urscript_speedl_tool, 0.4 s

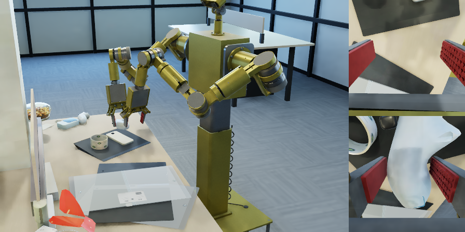R -274 747 1931, 11 97 -22, 88 1 48, 54. L -193 700 1804, -18 96 23, 82 2 57, 79. Base. Camera 872, 0 34 94, 100 0 0

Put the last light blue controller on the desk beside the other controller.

speedl(in_tool([0.291, 0.005, -0.056, 0.00, 0.09, 0.12]), a=5) # right
rq_move(135) # right
speedl(in_tool([-0.161, -0.006, -0.092, 0.01, 0.00, 0.01]), a=5) # left
rq_move(10) # left
set_base([0.000, 0.000, 0.000])
